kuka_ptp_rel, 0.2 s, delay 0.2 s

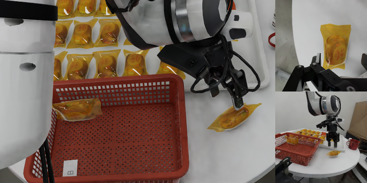R joints -2 42 -14 -113 -14 144 43, 523 -196 71, -23 -24 -94, 65 68 -33, 77. Camera -97 -209 855, 61 21 -76, 19 -97 -12

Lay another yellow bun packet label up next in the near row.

PTP_REL {A1 -0.30, A2 0.80, A3 0.02, A4 0.24, A5 0.22, A6 0.50, A7 -0.24}
GRIP(72.2)
